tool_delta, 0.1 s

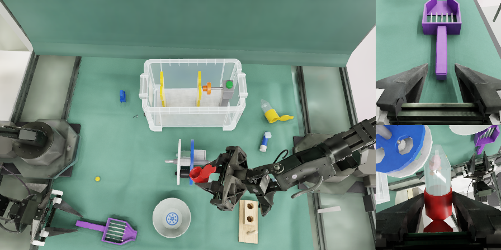R 46 717 165, -73 66 14, -32 -15 -94, 36. L -324 893 69, 89 42 -17, -18 0 -98, 35. Camera 924, 1 92 40, 100 -1 0

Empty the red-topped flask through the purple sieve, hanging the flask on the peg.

R500500500500500500464 L500501521499500502501
